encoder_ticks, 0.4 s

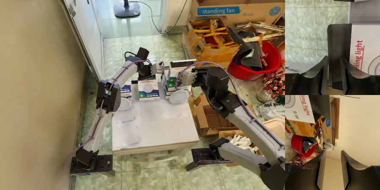R joints 24 56 48 -10 20 -81, 343 -262 304, 96 5 -28, 29 -4 96, 29. L joints -29 152 139 -50 19 58, 506 -8 31, 20 -49 -85, -97 -2 -22, 23. Camera -131 41 896, 51 -1 -86, -6 -100 -2
2315,2684,2599,1936,2272,1123,29,1713,3775,3624,1475,2266,2712,23

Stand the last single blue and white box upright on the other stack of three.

2315,2684,2599,1936,2272,1123,30,1713,3761,3612,1481,2260,2715,1
